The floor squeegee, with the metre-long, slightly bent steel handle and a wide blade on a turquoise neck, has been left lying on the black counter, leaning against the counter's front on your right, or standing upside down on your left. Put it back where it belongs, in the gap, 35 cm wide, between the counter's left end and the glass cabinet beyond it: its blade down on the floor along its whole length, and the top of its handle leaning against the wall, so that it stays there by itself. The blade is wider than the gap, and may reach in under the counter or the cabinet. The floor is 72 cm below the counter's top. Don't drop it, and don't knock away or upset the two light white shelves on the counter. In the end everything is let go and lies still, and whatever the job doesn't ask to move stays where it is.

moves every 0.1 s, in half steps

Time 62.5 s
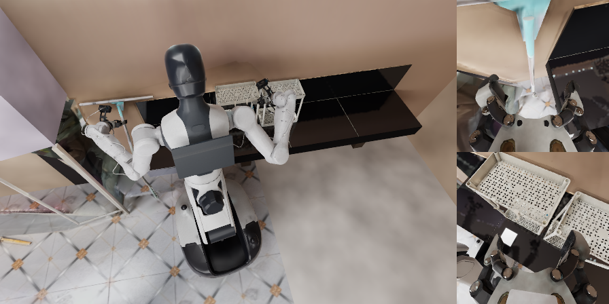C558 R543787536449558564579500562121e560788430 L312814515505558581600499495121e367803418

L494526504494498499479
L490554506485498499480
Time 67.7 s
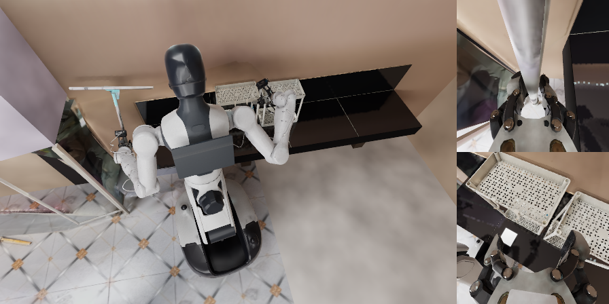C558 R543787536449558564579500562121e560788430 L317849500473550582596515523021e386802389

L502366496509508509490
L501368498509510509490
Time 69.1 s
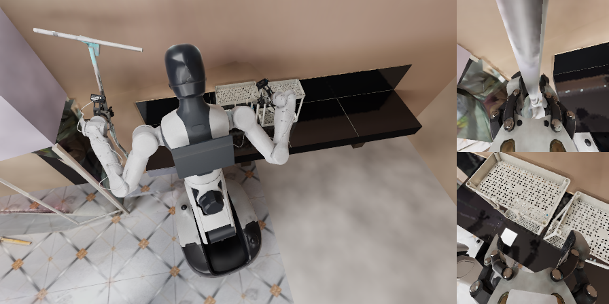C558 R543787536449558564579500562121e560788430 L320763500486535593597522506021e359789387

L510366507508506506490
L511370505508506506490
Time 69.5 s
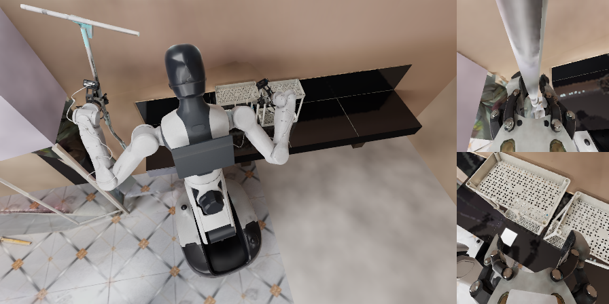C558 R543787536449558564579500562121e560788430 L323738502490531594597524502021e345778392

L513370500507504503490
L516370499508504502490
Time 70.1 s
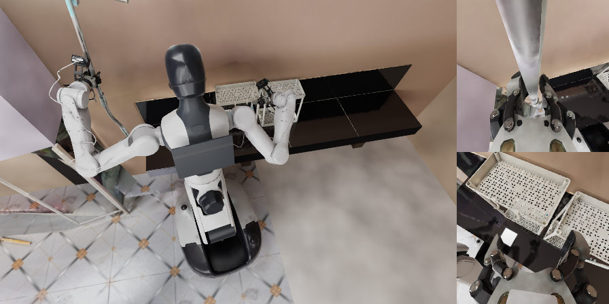C558 R543787536449558564579500562121e560788430 L331703502499526596598519496021e331752398

L555386498510506480490
L550416498507506481490
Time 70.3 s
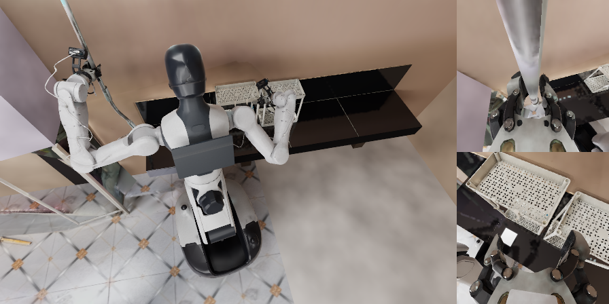C558 R543787536449558564579500562121e560788430 L337693502503524597599511494021e329744399

L541442498506506483490
L521472499503502490490
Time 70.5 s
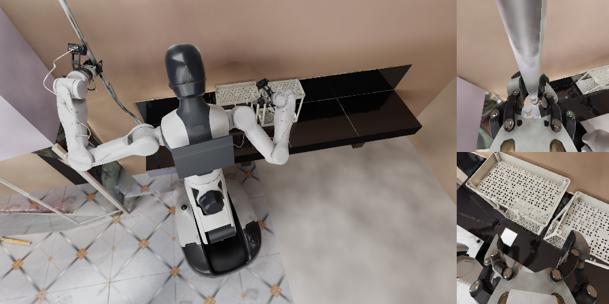C558 R543787536449558564579500562121e560788430 L341689502506523597600506492021e329741399

L505484498
L499492497
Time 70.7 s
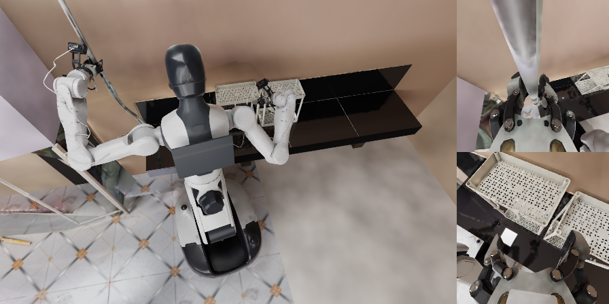C558 R543787536449558564579500562121e560788430 L341688502506523597600505492021e329740399

L499492497
L499494497
L499494497
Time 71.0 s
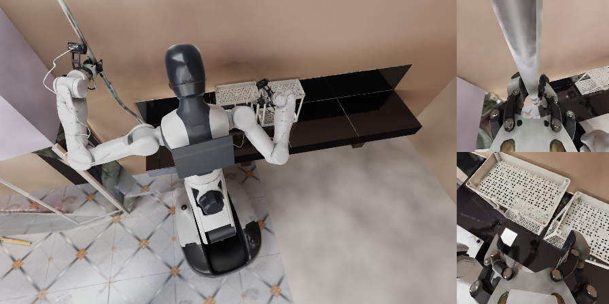C558 R543787536449558564579500562121e560788430 L341688502506523597600505493021e329740399

L498494499
hold
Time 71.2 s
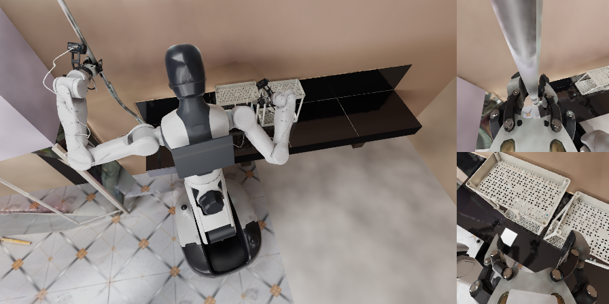C558 R543787536449558564579500562121e560788430 L341688502506523597600505493021e329740399

hold
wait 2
R482480514504498511470 L513496500503502495490
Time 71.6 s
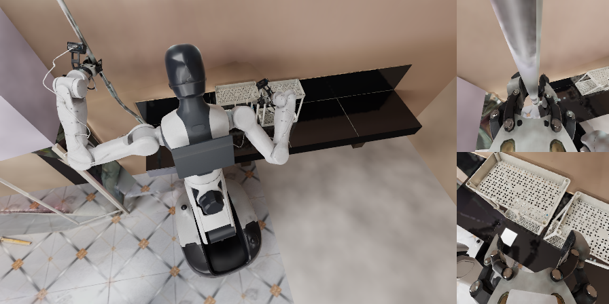C558 R543786536449557564578501562116e561788430 L341687502506522597600505493021e329740399

R465462525506496519470 L526492501503504488490
R458456535508496524480e530478517 L548486501501508480490
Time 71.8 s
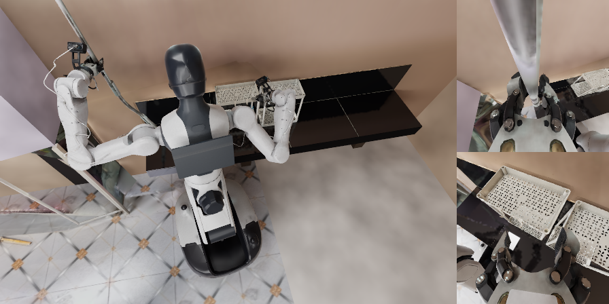C558 R539781540443551565577505563093e562788432 L345686502509520597600499491021e329739400

R460458541507496526495e533474518 L561484503500510478490
R465470541501494525500 L579478503501512471490
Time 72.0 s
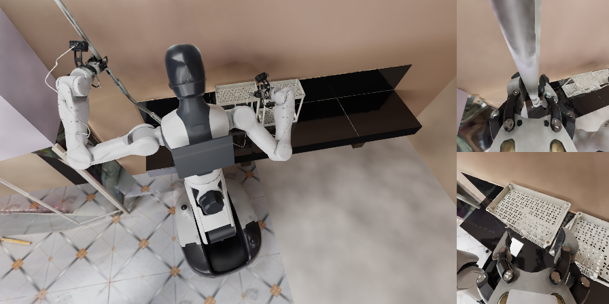C558 R535777544438544565576511564091e565786434 L352683502515519597598489487021e329737400

R465470545501492525500 L592476503500512464490
R467468546503490526500 L595476502500512462490
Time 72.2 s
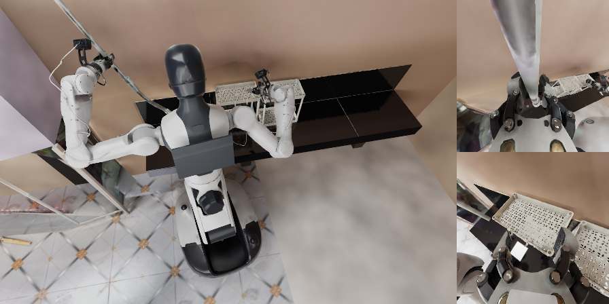C558 R531774548432537563572517567091e567785439 L361680502522516596595474483021e329735400

R468470542503490526500 L593478501500512462490
R472476540503490526500 L586482502500510462490
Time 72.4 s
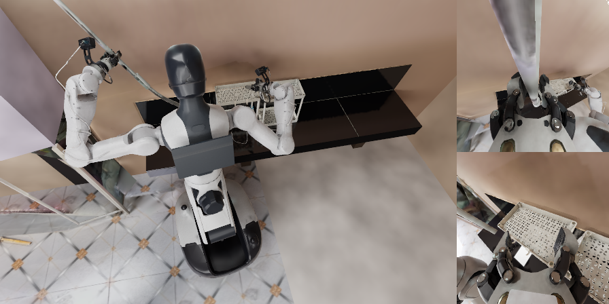C558 R528771552427530561568523570091e569785443 L371677502528511595589461478021e329733400

R473480538500490527500 L581484502500506462490
R476484531501488525500 L574490503500504462490
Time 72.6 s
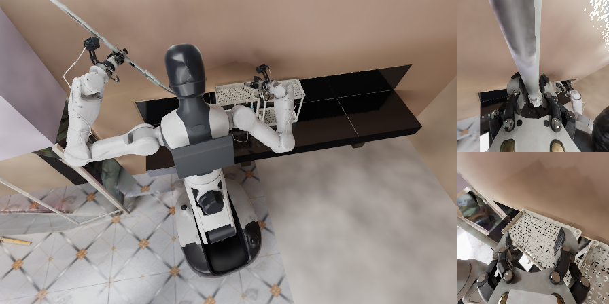C558 R525769556422522558562529572091e570785447 L379675502531506595582448477021e329731400

R478486527501486525500 L568494502500504462490
R477488520499486524500 L556498505500502464490
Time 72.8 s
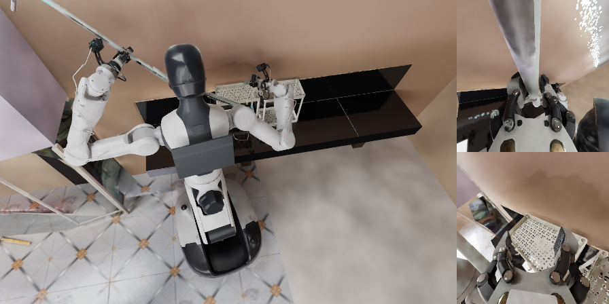C558 R523767558417515554556534576091e571784450 L385674503532501595573436476021e329730400

R476488513500486522500 L545502508499498466490
R470486501503484521500 L533506518496496467490
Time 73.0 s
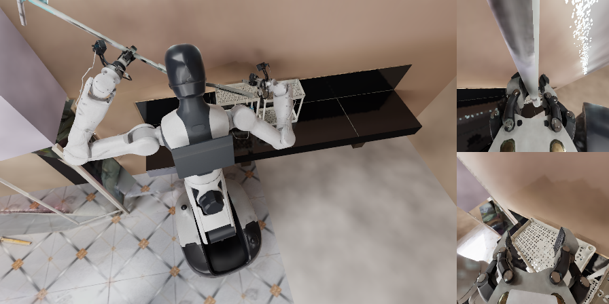C558 R520766559414507550548538579091e571784453 L389673504531497595564427477021e329728400

R467486495504484520500 L526512524493496468490
R458484491504484520500 L514516531490494466490
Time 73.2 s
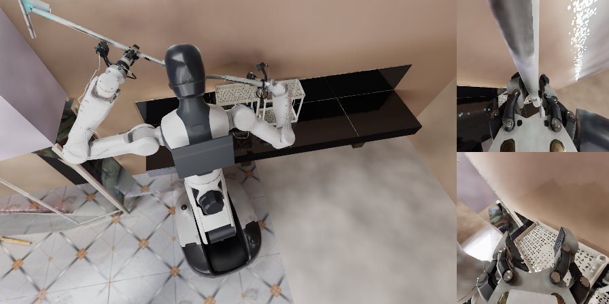C558 R516764558410500545541540582091e571785455 L391674506529495596555419480021e329726401

R452482490505484518500e486522520 L508516535487494463490
R436478485506486516500e478528518 L499514533487494463490
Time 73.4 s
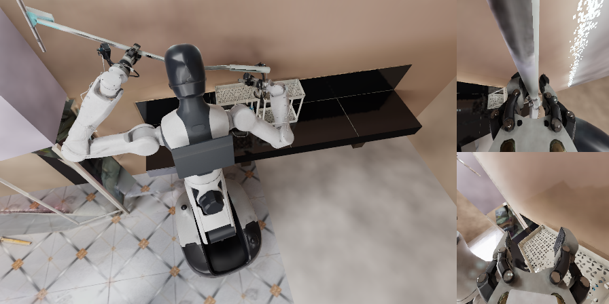C558 R511762557408494540534541585091e570787456 L391675509525496597543411485021e330723401

R423470480507488517500 L494512530487494463490
R409460476509488513500 L493510528488496461490
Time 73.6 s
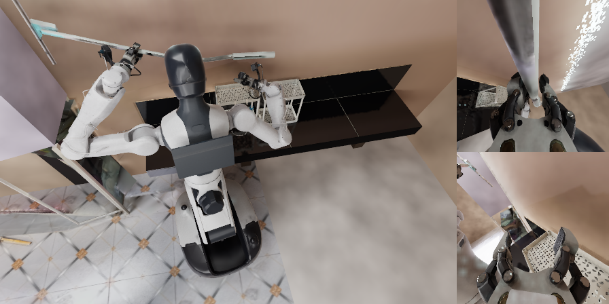C558 R503759555407488536529541587091e567789458 L391676512523497597530405490021e330721402

R405456476510490512500 L493506528491498460490
R401448474512490512500 L499506530491498458490
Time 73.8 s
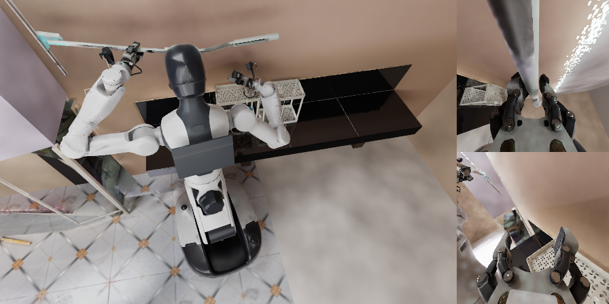C558 R493754553407483533524539589091e566791460 L390676515522496598515401493021e330719403

R400444472512490512500 L504510533491498458490
R401436470514490509500 L509512536491500460490
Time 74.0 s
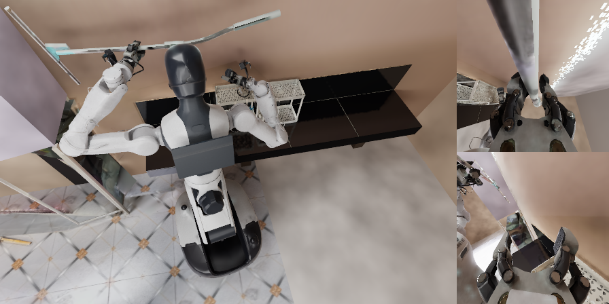C558 R483749551407478529520536591091e564793463 L391677518521496598500400496021e331716404

R403432471512492508500 L512514539491502460490e510464507
R406428470513492506500e478510558 L513516542493502459490e511462510
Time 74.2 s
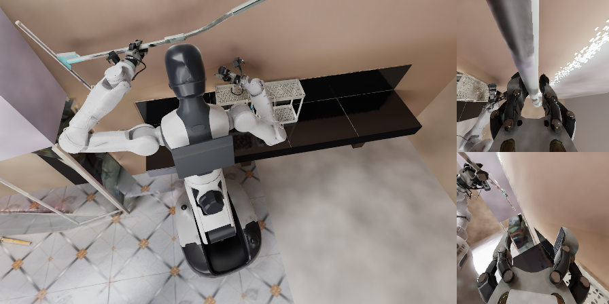C558 R474742548407475527518533593091e562794468 L393678522521496598485401499021e332713405

R407426466513490504500e477506566 L511518541493500459490
R416420463513490504500 L509522540493500459490
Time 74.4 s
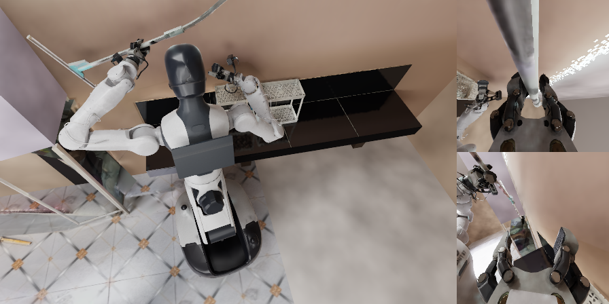C558 R465735545407473523515530594091e560794475 L394680526520494598470405500021e333709406

R418418462514490503500 L504526542493500459490
R424416461513492500500 L492530540495500460490
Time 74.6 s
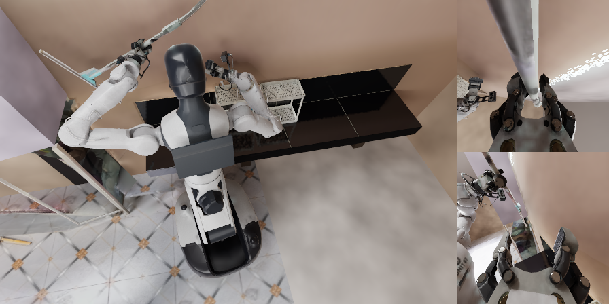C558 R457727542406471520512527596091e558793483 L394682530518493598456410502021e333708408

R427416458512492497500 L483530536497502461490
R435412455512492493500 L465536530498500459490
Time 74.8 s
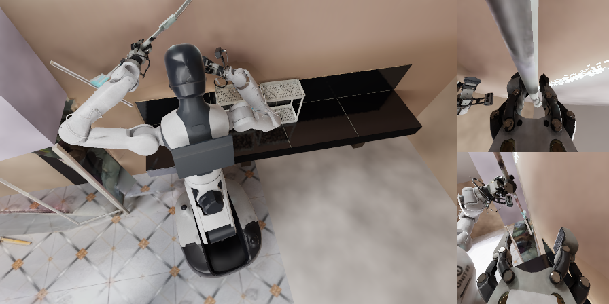C558 R450719539405472517510524597091e556789492 L392685533517491598444417503021e333709410

R440410453514492489500 L454538526499500457490
R443410452515492487500 L438546517499500455490
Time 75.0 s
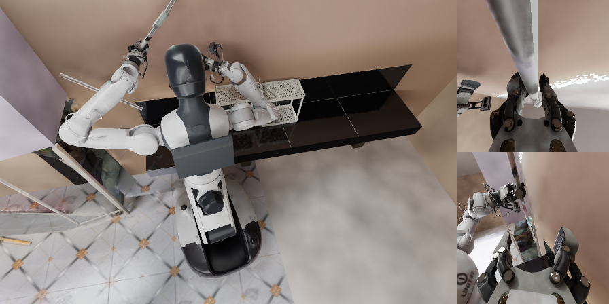C558 R444711534404476513509519598091e553783502 L386688536516489598432427503021e331713410

R443412452514494485500 L429548508501500456490
R432414456513494486500 L414556498504500455490
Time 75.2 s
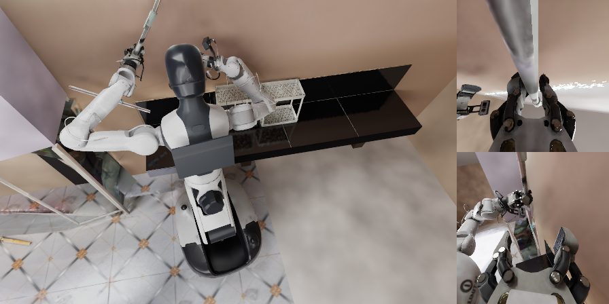C558 R438703530402481511508515598091e547775512 L379693536514486598421438502021e329720408

R423416456512492488500 L407562490504500455490
R410428461512492490500 L403574484502502459490
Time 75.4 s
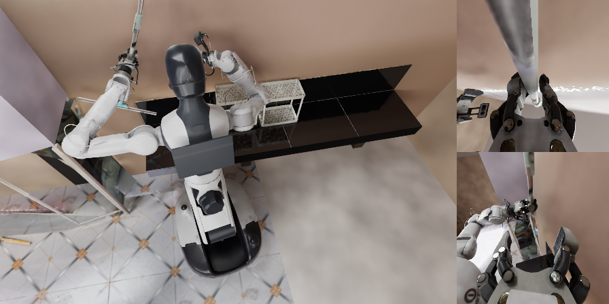C558 R429695527401485508506512599091e539767520 L369699535512483598413451502021e328730403

R401436461512492495500 L406580479503504462490
R393448464509490495500e390442544 L417594478504504464490
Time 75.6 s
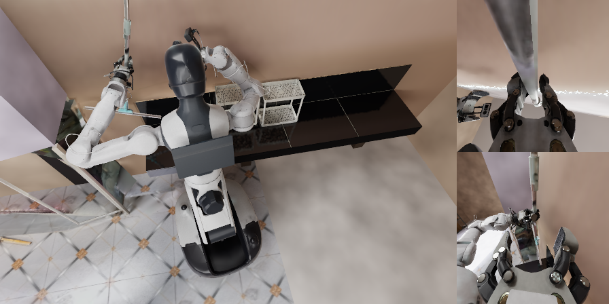C558 R419689523401487505504508600091e529760526 L361708533511480597408462503021e329741398

R390456466508490497500e388448530 L426604479502502468490
R390462471504490500500 L456618481501506470490
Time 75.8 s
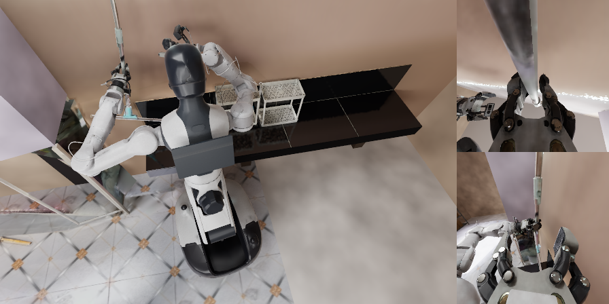C558 R408685521401487501501506600091e518756529 L354718531511478597404472504021e332750393

R391468474504492500500 L479624479503508470490
R399474480504494500500 L505610480501508474490
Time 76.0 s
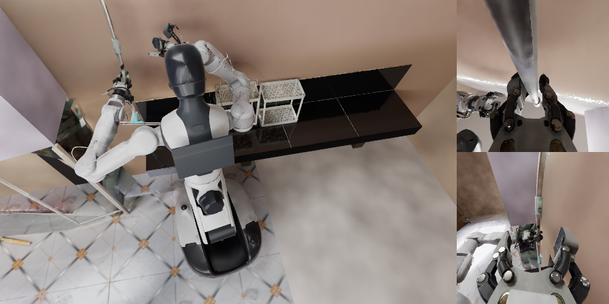C558 R397682518401487499498504600091e509751530 L353730529511475596402481507021e335755389

R406478483503494499500 L516592481502508479490
R422486491 L522562482503506484490
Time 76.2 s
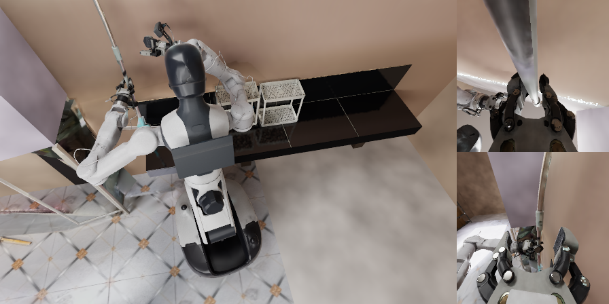C558 R388680517401487497496504600091e502747529 L355738527512474596401487509021e336757387

R436490495 L520546485503506488490
R465494499e466492492 L513522491503504493490
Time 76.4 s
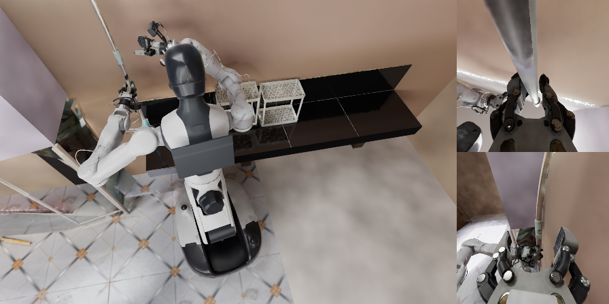C558 R383679517401487497496503600091e498746529 L356742526513473595401490511021e337757387

R488498497e482502496 L506506496
hold
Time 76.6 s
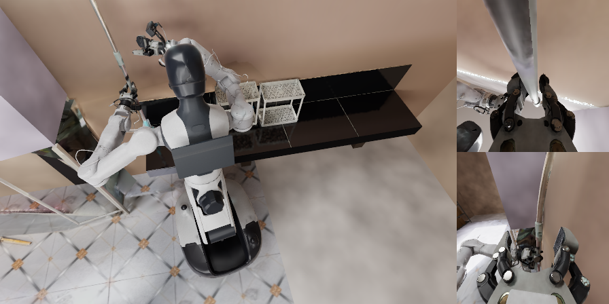C558 R382679516401487497496503600091e496746528 L357743526513473595401491511021e337757387

L502496496
L502496496
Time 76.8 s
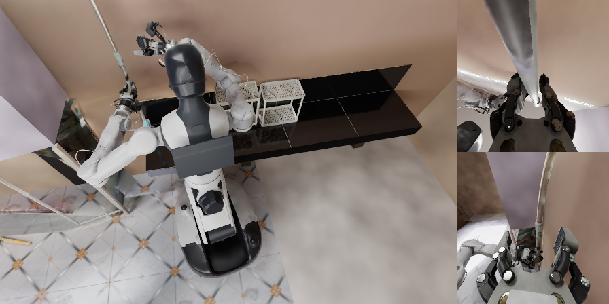C558 R382679516401487497496503600091e496746528 L357743526513473595401491511021e337758387

L502496496
hold
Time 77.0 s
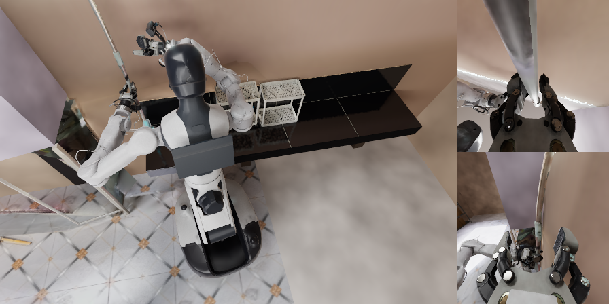C558 R382679516401487497496503600091e496746528 L357743526513472595401491511021e337758386

hold
hold
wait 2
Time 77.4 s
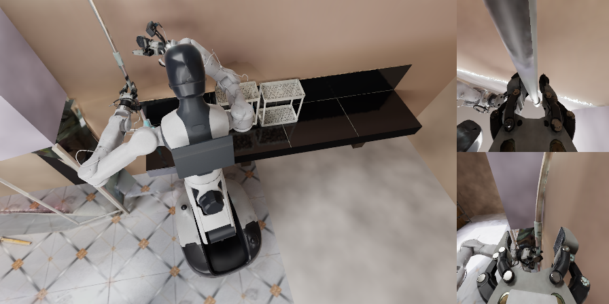C558 R382679516401487497496503600091e496746528 L357742525513472595401491511021e337758386

R483498503500500500485
R466496506500500500485
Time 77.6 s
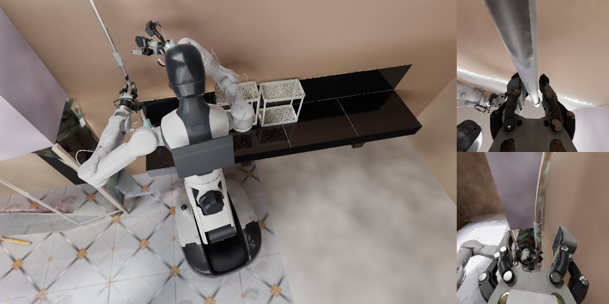C558 R380679517401487497496504600082e494745528 L357742525513472595401491511021e337758386

R443494508498502499490
R425492508
